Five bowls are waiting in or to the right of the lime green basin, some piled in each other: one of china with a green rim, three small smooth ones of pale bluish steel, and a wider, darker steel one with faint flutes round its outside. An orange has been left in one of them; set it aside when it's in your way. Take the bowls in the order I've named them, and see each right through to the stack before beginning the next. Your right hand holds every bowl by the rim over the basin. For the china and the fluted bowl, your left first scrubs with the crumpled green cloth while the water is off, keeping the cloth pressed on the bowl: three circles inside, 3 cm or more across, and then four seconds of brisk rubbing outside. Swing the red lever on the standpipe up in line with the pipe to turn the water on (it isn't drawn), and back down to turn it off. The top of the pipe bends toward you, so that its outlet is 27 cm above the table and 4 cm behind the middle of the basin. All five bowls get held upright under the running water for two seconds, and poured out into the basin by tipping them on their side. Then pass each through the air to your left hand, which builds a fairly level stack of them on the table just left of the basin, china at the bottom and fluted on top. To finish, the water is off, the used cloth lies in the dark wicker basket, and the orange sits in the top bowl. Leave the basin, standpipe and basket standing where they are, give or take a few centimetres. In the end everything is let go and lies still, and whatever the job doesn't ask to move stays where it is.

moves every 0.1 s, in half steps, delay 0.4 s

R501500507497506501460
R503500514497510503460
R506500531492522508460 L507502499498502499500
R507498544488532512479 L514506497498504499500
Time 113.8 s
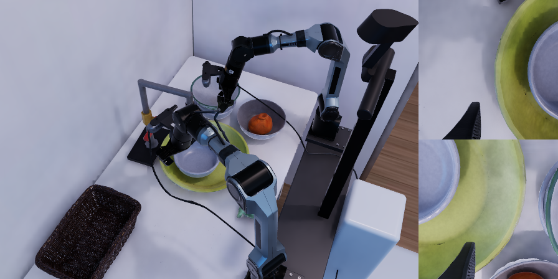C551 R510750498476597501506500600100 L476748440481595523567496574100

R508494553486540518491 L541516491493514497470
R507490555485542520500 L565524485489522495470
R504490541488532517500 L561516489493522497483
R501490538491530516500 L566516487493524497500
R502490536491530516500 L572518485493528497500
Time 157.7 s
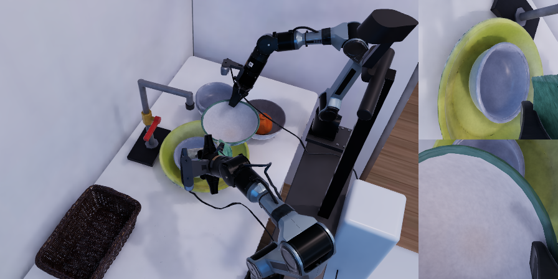C551 R519744486456584468516542589006 L492738424459569560488431572029

L499496497
hold
hold
hold
hold
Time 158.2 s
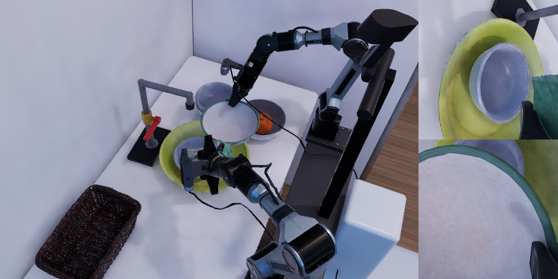C551 R519744486456584468517542589006 L492738424459569560488431572029

L504506500497504503490
L507510499492508503490
L515522496484518506490
L522532494476526509490
R502502505500504500496 L528542495471532512490
R503506508500506500496 L533550494467536510490
R508516517500512500496 L535554493466538509490
R515524526501518498496 L535556493464540508490
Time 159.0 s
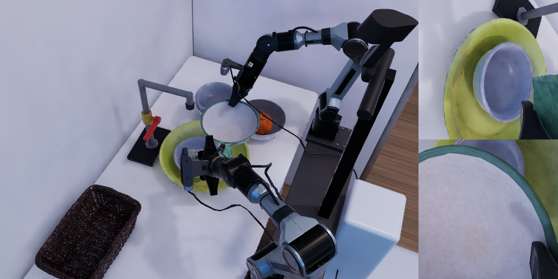C551 R519744486456584468517542589006 L493739423460571559496435576029

R519528532501522498496 L537556496465540507490
R518526534502524501496 L537558496465540507490
R513518530502518501496 L537558496465542505490
R510510522502512501496 L537558496465542505490
R507504514504506502496 L537556496465542505490
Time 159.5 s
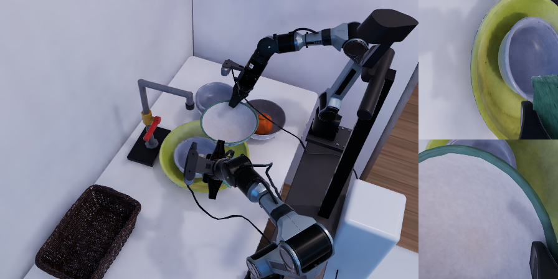C551 R519747488455584471522542588006 L498745422467578553518450585029

R507500509 L537556496468542504490
R506500507 L537554496468542504490
R506498507 L537554496469544502490
R506498507 L537554496467544501490
R506498507 L537552496469544502490
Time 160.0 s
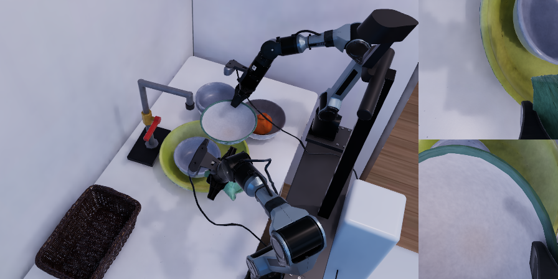C551 R521750492452584475530543585006 L504753421477587544544469584029

R505500504 L538548499470544500490
R503502503 L538546499470544498490
L536546498470544498490
L537546496470544498490
L538548497471544496490
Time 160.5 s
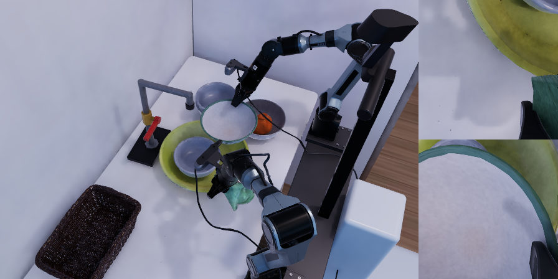C551 R521750492452584476530542586006 L511762421487594531568486572029

L538546497471544496490
L539546495471542496490
L540546493472542494490
L535558493476538496490
L529568493478532495490
